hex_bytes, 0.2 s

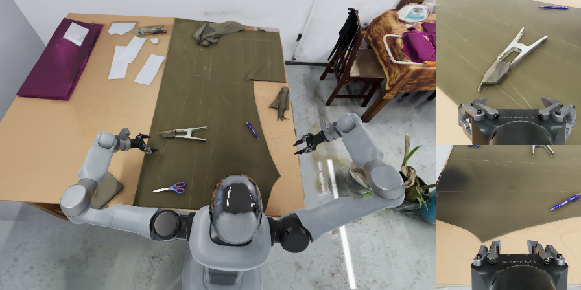R 413 1115 630, -59 81 3, 5 0 100, 48. L -354 1203 717, 60 69 41, 57 0 -82, 101. Camera 1267, 1 86 51, 100 -1 0

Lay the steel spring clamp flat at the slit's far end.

80080080080080080086C8E97BE90C7427E48AD012
